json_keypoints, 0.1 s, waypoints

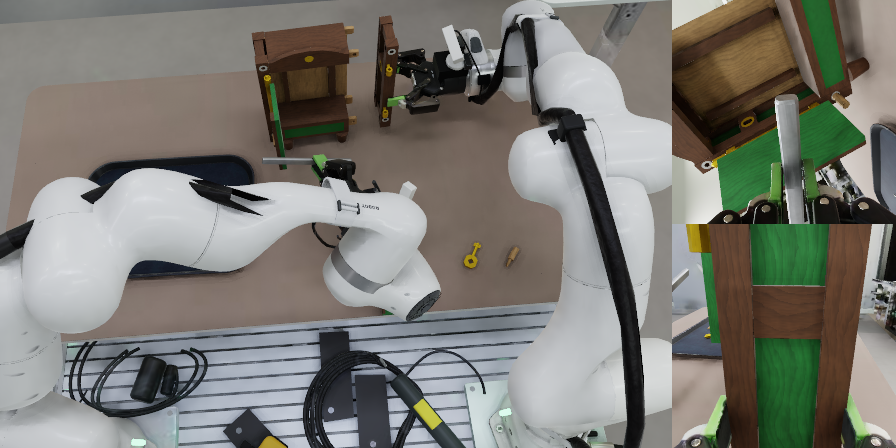R 628 -171 121, -8 100 0, 100 8 1, 73. L 430 -33 163, 89 40 -21, -33 25 -91, 12. Camera -163 -29 1156, 43 -2 -90, -8 -100 -1
{"right": {"points": [638.2, -290.6, 121.0, 581.9, -174.8, 120.5, 674.6, -167.1, 121.3]}, "left": {"points": [323.3, -81.3, 188.5, 424.7, -29.0, 148.0, 435.5, -37.0, 177.4]}}

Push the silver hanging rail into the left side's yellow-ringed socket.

{"right": {"points": [637.4, -290.3, 120.7, 601.3, -172.9, 120.1, 654.0, -168.6, 120.3]}, "left": {"points": [336.0, -118.3, 184.7, 445.4, -73.1, 162.7, 448.6, -75.7, 182.7]}}
